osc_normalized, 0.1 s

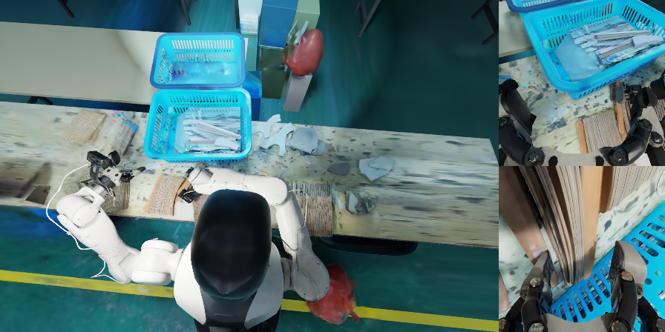R 388 261 29, 30 41 -86, 39 77 50, 69. L 359 449 286, 89 -37 -26, -38 -93 4, 120. Camera 77 -45 1072, 35 2 -94, 8 -100 1

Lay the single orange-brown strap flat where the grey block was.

[-0.010, -0.015, -0.001, 0.000, 0.000, 0.000, -0.16, -0.006, -0.048, -0.053, 0.145, 0.023, -0.081, -0.34]
